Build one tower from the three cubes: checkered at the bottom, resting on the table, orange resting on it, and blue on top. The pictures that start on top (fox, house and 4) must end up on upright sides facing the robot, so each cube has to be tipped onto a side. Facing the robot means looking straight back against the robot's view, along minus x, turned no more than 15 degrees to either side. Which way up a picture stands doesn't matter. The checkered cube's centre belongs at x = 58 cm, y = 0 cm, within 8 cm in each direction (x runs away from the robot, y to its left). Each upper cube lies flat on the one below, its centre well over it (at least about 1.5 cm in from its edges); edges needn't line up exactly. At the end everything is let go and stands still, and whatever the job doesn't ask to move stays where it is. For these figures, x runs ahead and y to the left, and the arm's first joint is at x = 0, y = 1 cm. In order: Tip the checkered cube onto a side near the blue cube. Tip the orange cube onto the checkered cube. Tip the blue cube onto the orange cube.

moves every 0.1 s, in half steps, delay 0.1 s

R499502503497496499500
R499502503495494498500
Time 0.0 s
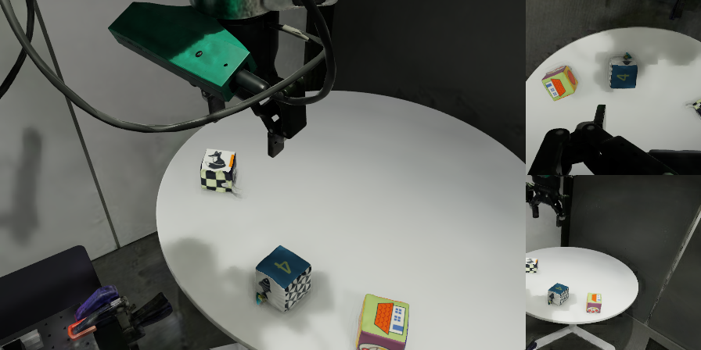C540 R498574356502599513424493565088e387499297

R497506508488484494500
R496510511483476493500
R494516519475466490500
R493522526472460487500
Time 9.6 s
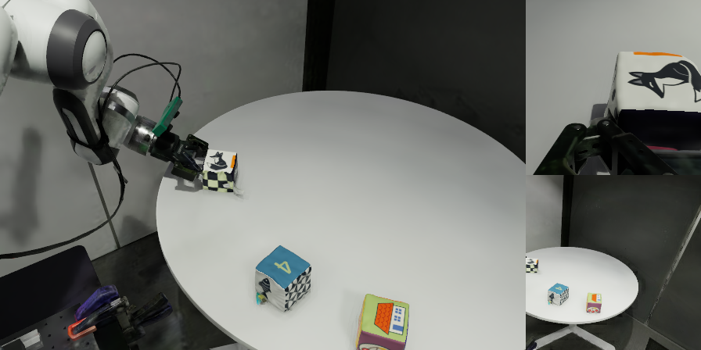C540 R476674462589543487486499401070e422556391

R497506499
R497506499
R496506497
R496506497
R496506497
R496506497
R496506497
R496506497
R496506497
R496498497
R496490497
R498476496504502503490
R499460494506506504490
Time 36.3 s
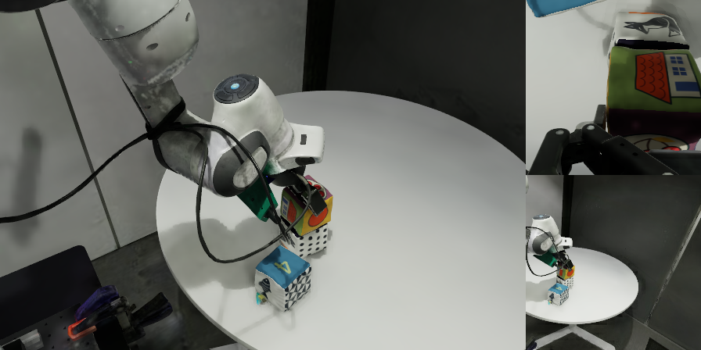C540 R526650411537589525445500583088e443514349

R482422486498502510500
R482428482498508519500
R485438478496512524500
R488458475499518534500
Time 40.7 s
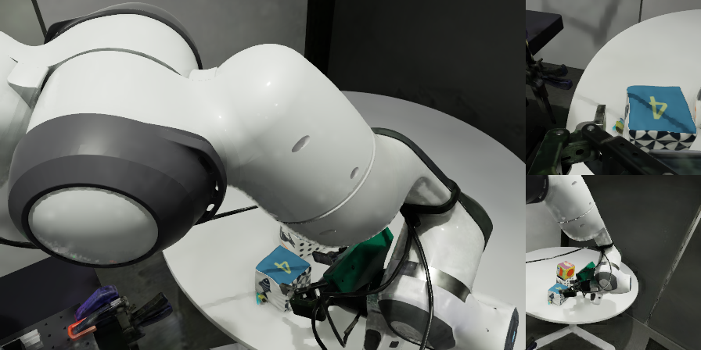C540 R516654370432543560566500575088e478540317

hold
R499496498
R499494498
R496496497
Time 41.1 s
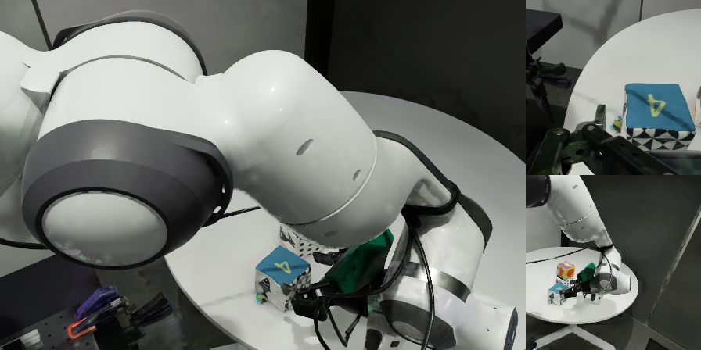C540 R517654370432543559566500575088e478541318

R496496497
R496496497
R497496499
R496496500
R496496500
R496496500
R496496500
R496496500
R496498500
R496498500
hold
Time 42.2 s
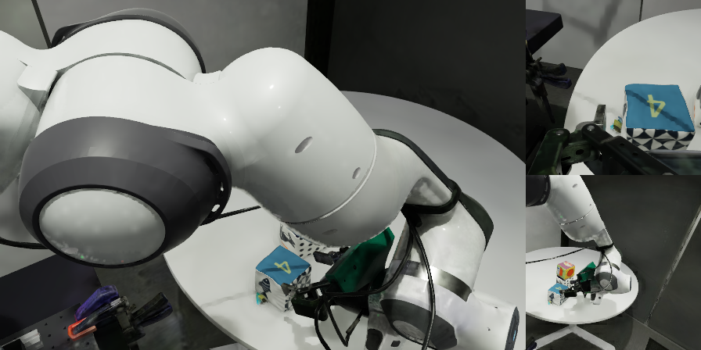C540 R516654370432543559566500575088e478541318

hold
hold
hold
hold
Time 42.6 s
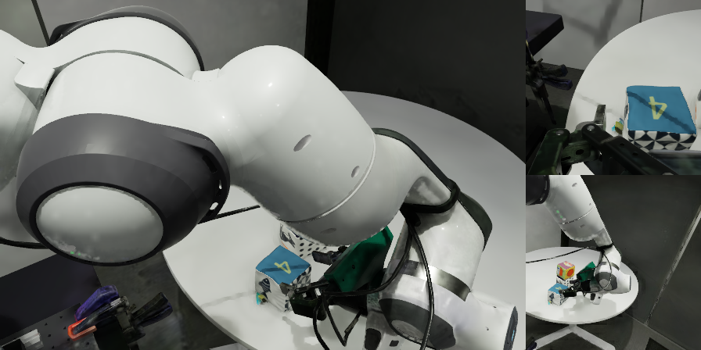C540 R516654370432543559566501575088e478540318

R496508506
R489514514
R480524527
R474534539
R482538542
R491542542
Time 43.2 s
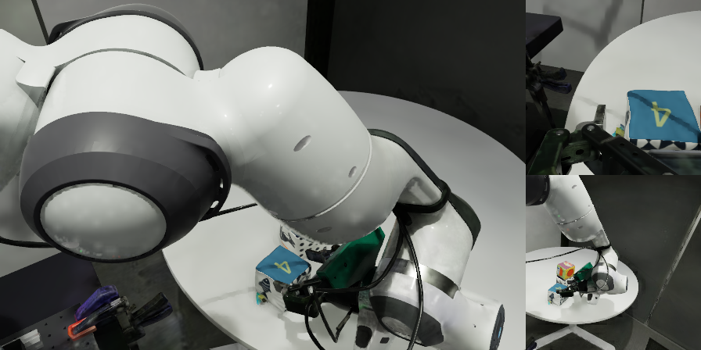C540 R512656374431542559566501575088e478540319

R504542536
R512546534
R515552531
R518556529
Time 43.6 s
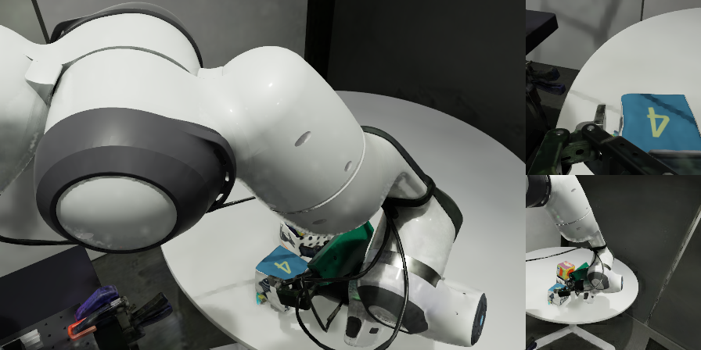C540 R511659378431543559565501576088e478542321

R519562520
R520564515
R519562511
R518558509
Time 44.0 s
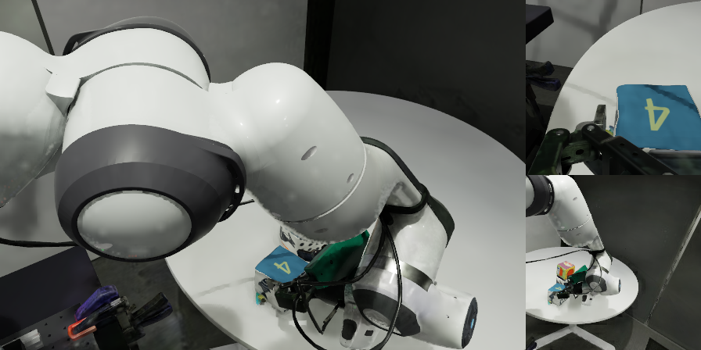C540 R510665379431543559566502575088e480545322

R517552507
R519546506
R519542506
R518540505
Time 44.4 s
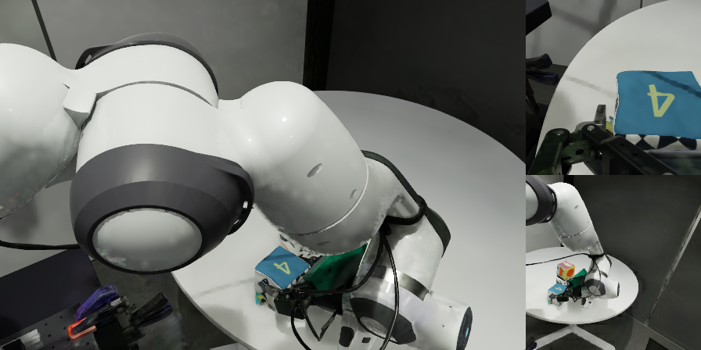C540 R510669379431543559566502575088e481548322

R516540506
R515538504
R515534504502500495460
R515530504502500495460
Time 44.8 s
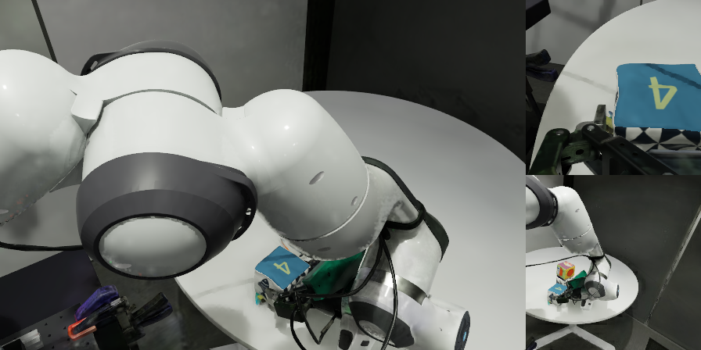C540 R510671379432543559566502575085e481550322

R515526504502500495460
R515524504503500496460
R515524504503500496460
R515524504503500496460
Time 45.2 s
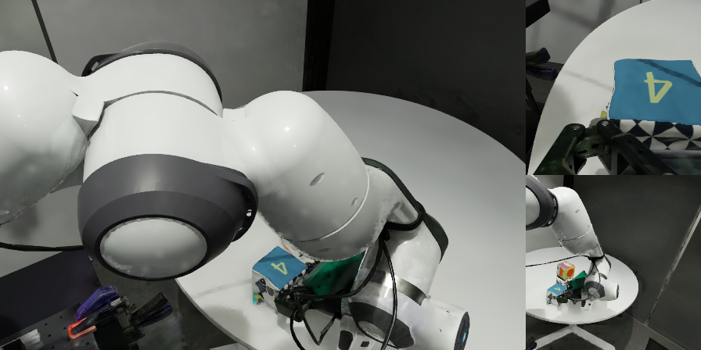C540 R510672379432543559566502575071e481550322

R513524505503500496460
R511520504
R508518503
R507518501
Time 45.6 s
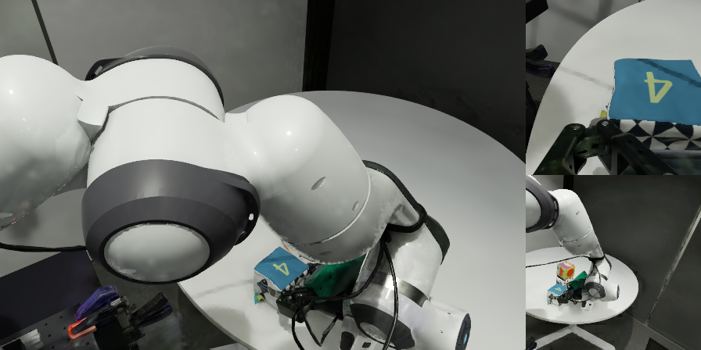C540 R511672379432543559566501575071e482551322

R505516502
R505516502
R505516502
R505516502
R505516502
R505516502
R505516502
R505516502
R505516502
R505510502
R504502500
R504478503500498496490
R504454503500496491490
R504414503498490483490
R500380504498486477490
R491352504495478467490
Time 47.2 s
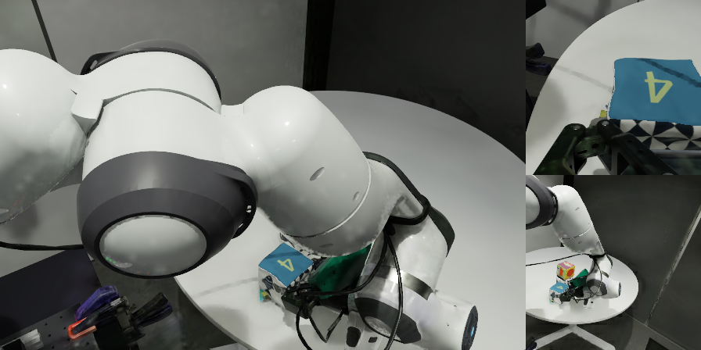C540 R515666380434546559565496576071e479545323

R481338502492474461490
R475340503490470456490
R470348503489468454490
R469364504488468452490
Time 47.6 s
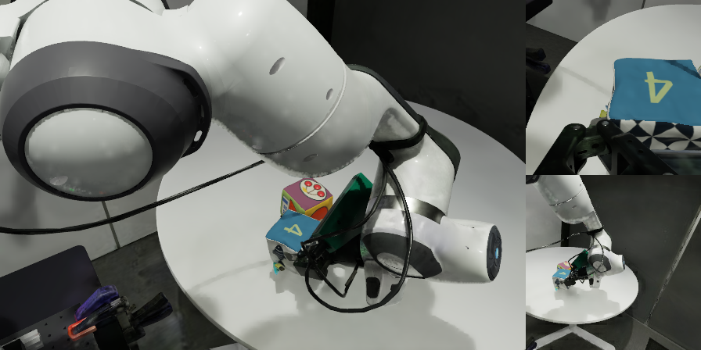C540 R518644384438560550553485583070e469529325

R471378505488468452490
R474396506490468452490
R478408509491468453490
R481422511491470453490
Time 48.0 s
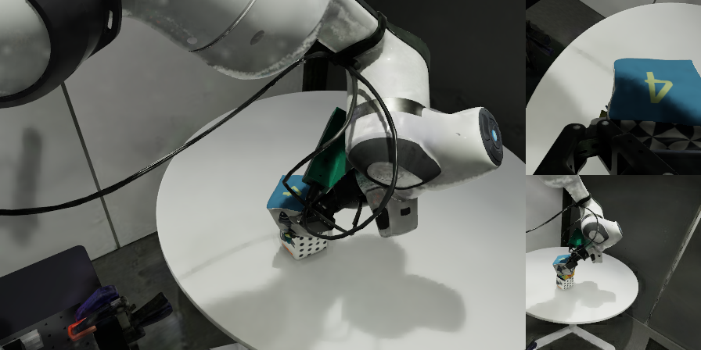C540 R518627389448575540535476591070e456515328

R484432512491470453490
R487444515490470452490
R488452517490468452490
R490462516490468452490
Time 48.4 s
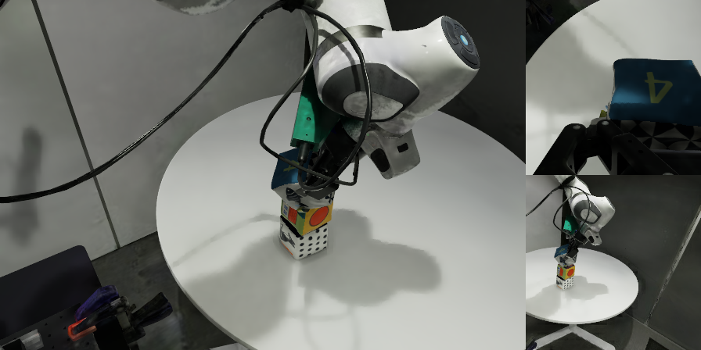C540 R520618395462587532516473595070e446508329

R491470518490468452490
R493482517490468452490
R494488516491468453490
R494498514491468453490
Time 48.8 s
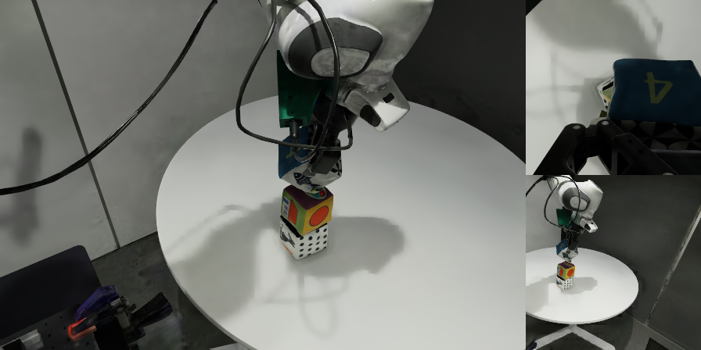C540 R522614401480595525495474596070e439504330

R494506512491468453490
R494516510492468451490
R494522510492468451490
R492528506491468453490
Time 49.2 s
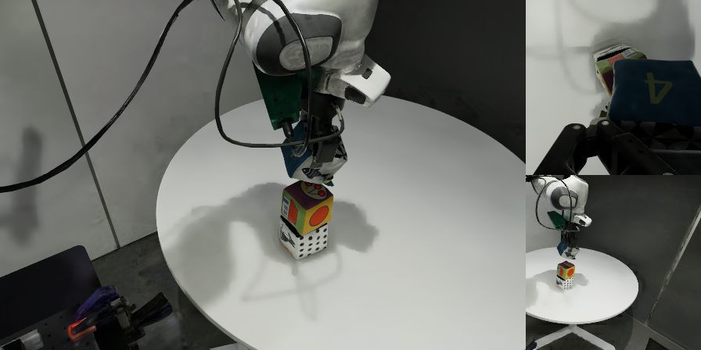C540 R524617407501598521475480595070e435503332

R491534504491468453490
R489540501491468453490
R489548501493470453490
R487536495495480467490
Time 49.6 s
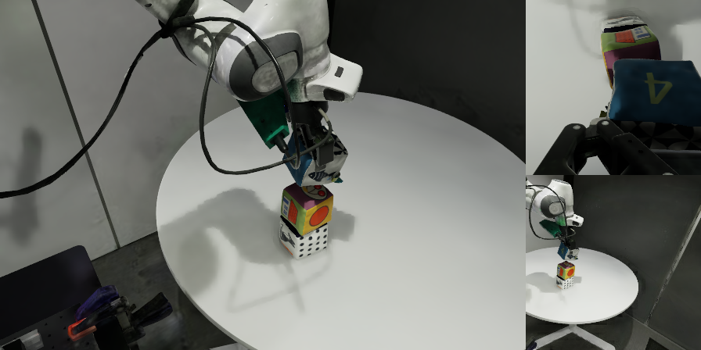C540 R525623410522596520456492590070e434503333

R488538494497484475490
R493534495496488478490
R497532495497488479490
R494528496497492486490
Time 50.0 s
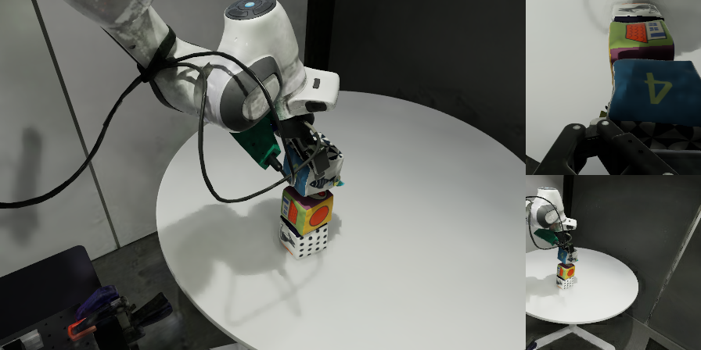C540 R525629410532592520449499586070e435504335

R492524497497494490490
R494520496498496492490
R494518496498496492490
R491518495498496492490
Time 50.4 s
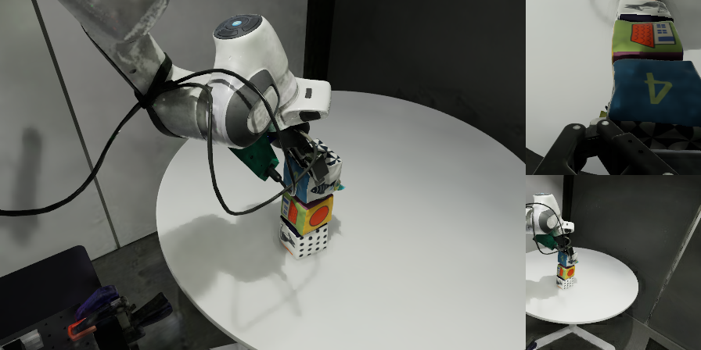C540 R525633410536591521446502584070e437505337

R491516495499498494490
R491516495
R491514495
R491510495
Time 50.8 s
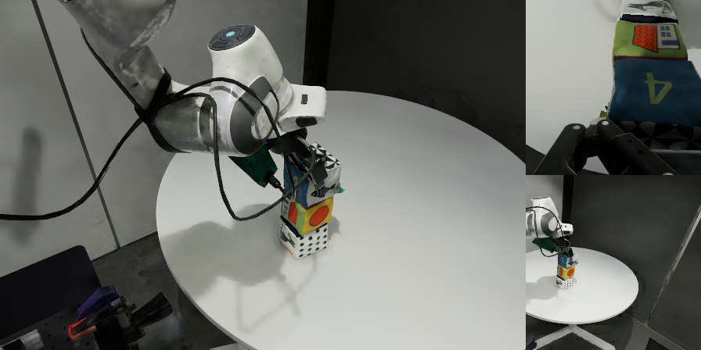C540 R525635410538590521445504583070e438506339

R491506495
R490504494
R492502493
R492502493
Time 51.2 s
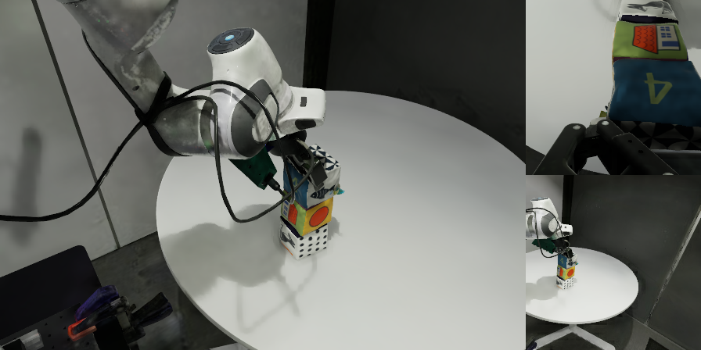C540 R525636410538590521445504583070e438507340

R493502495
R493500495
R494500496
R496498495
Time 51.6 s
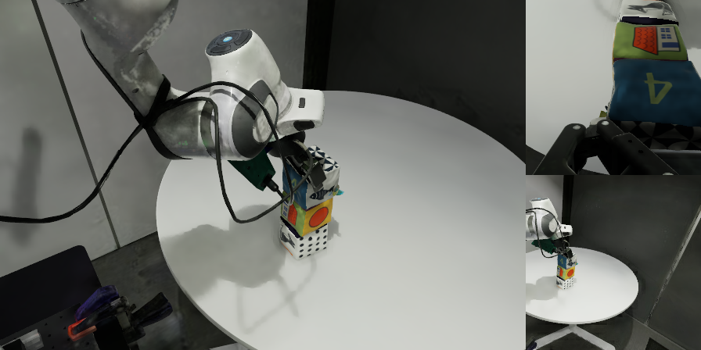C540 R525636410538590521445504584070e438507340

R496498497
R496496497
R497496499
R499496498
R499496498
R499496498
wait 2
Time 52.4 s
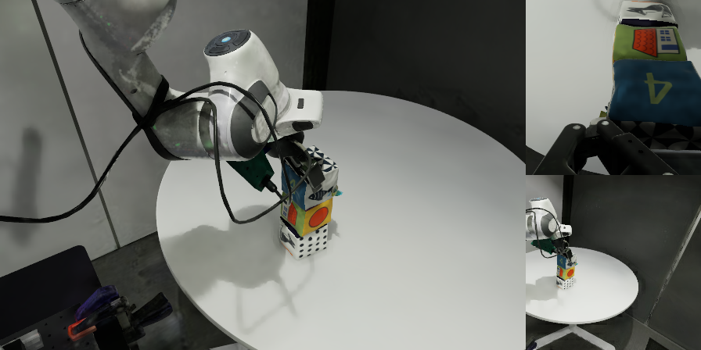C540 R524636410538590521445504584070e437506340

hold
hold
hold
R502500499500500500518
R502500499500500500518
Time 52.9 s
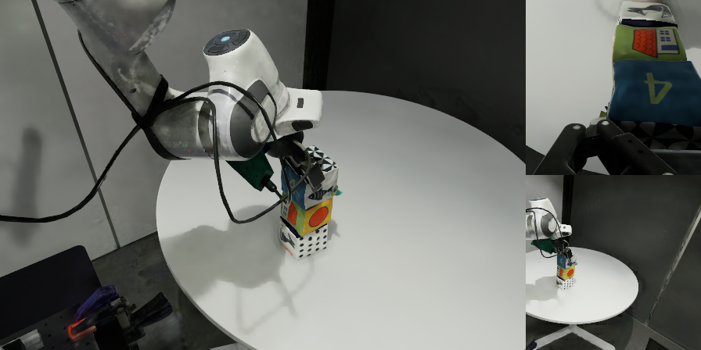C540 R524636410538590521445504584070e437506340

R502500499500500500518
R500500500500500500512
hold
hold
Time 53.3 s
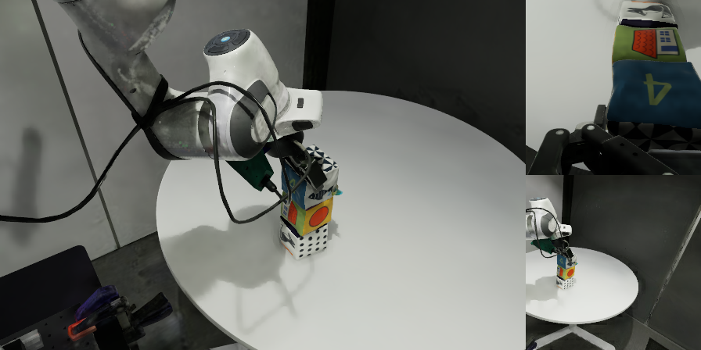C540 R524636410538590521445504584088e437506339

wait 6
R500492500
R499482498
R494460496
R490442494
R482422486495500504500
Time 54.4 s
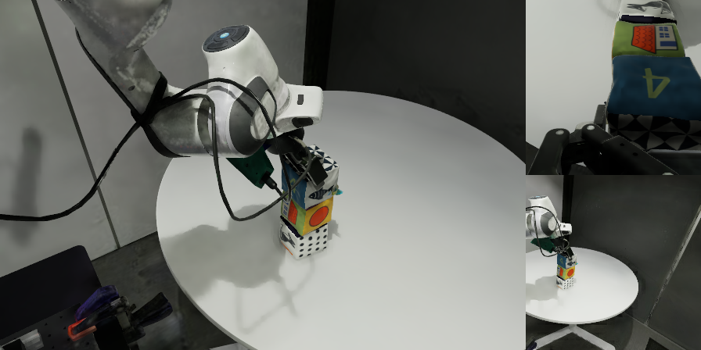C540 R524632410539590522446503584088e435505337

R476406483491498509500
R470404479489498514500
R464410477486496518500
R468432480488496517500
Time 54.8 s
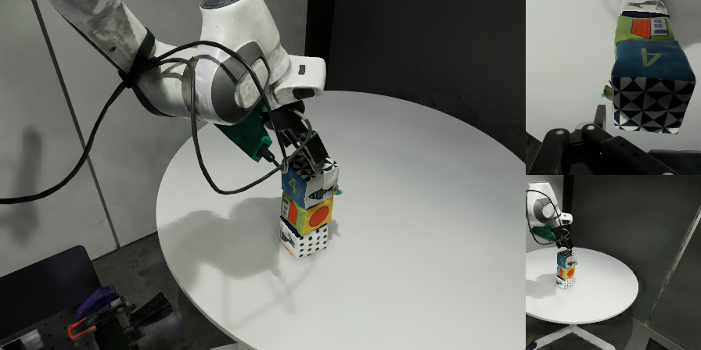C540 R522619408535592517446504584088e428500331

R475452485490496516500
R487474495493496512500
R496490502495496509500
R502500508499496507500
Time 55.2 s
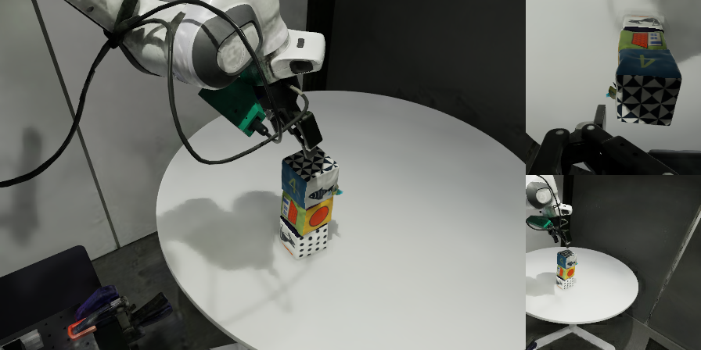C540 R518613405530594513446505584088e422498328

R504502509501496506500
R505502511500498504500
R505502511
R505502511
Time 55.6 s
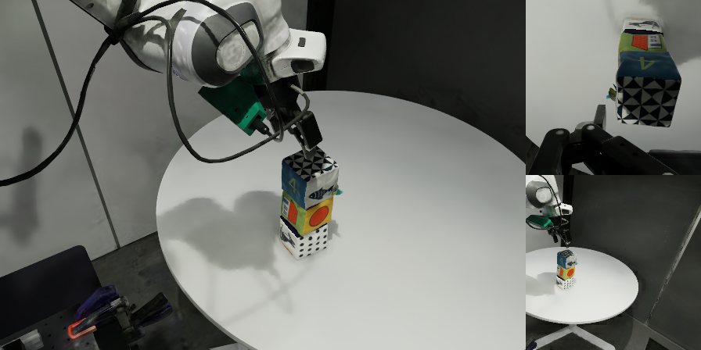C540 R518612405529595513445505584088e421498327

R505502511
R505504506
R504504505
R503504501
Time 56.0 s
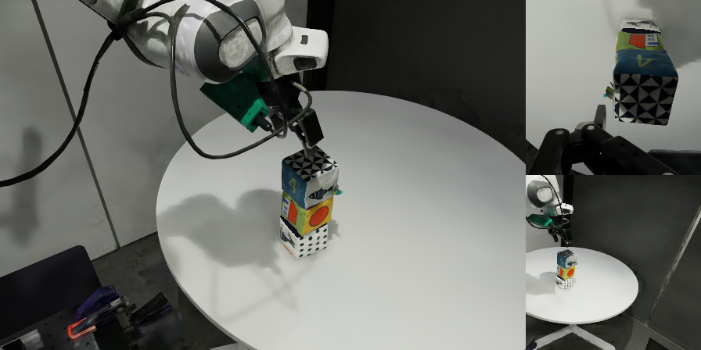C540 R518613406528595514445504583088e422498328

hold
hold
hold
hold
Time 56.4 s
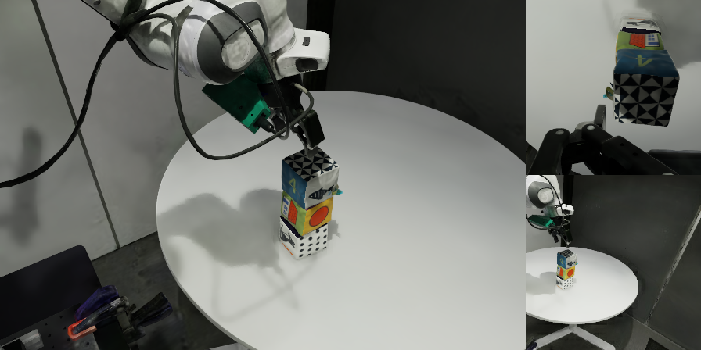C540 R518613406527595513445504583088e423498328

hold
hold
hold
hold
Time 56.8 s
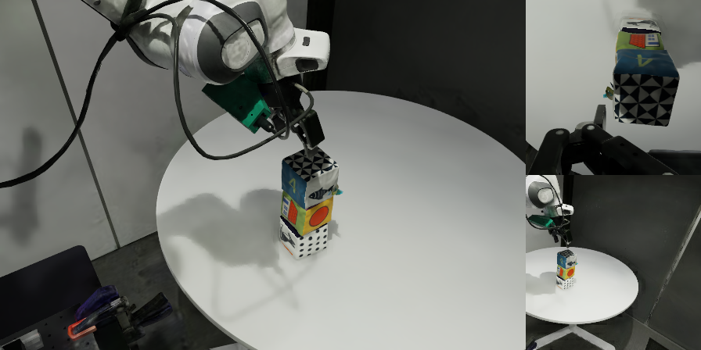C540 R518613406527595513445504583088e423498328

hold
hold
hold
hold
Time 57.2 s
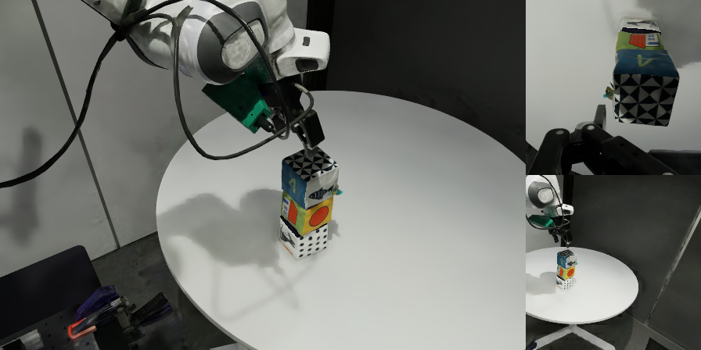C540 R518613406527595513445504583088e423498328

hold
hold
hold
hold
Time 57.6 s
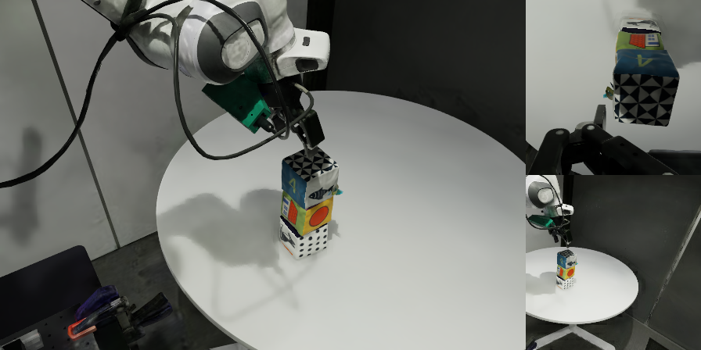C540 R518613406527595513445504583088e423498328

done
